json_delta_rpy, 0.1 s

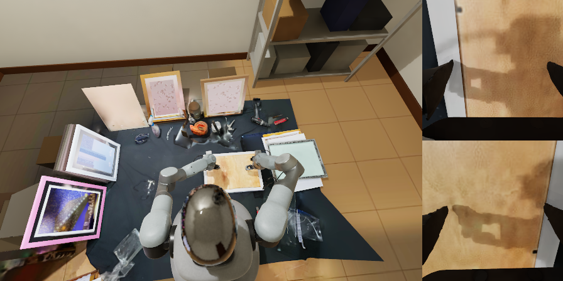R 402 -365 30, 1 5 -100, 0 -100 -5, 92. L 424 -16 31, 0 -3 -100, 1 -100 3, 92. Camera 60 -11 1523, 39 -2 -92, -7 -100 -1

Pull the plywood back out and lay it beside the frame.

{"right": {"position": {"x": -1.5, "y": 0.0, "z": -1.0}}, "left": {"position": {"x": -1.9, "y": -0.3, "z": -0.6}}}
